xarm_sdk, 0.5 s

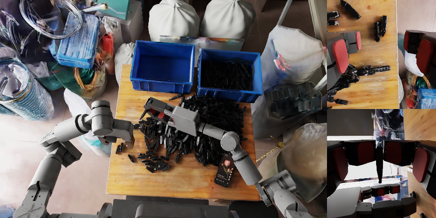R 563 143 144, 38 91 -18, -8 -16 -98, 2. L 392 269 48, 0 3 -100, 14 99 3, 106. Camera 41 17 1291, 41 3 -91, 6 -100 0
right.set_servo_cartesian([563.1, 142.7, 144.2, -100.1, 0.4, -22.8])
right.set_gripper_position(15)
left.set_servo_cartesian([392.0, 268.8, 47.8, 178.3, -0.3, 171.8])
left.set_gripper_position(849)

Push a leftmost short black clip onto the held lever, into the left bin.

right.set_servo_cartesian([564.5, 136.5, 145.2, -100.0, 0.2, -23.1])
right.set_gripper_position(0)
left.set_servo_cartesian([391.8, 320.3, 41.0, 171.5, -0.9, 171.8])
left.set_gripper_position(850)
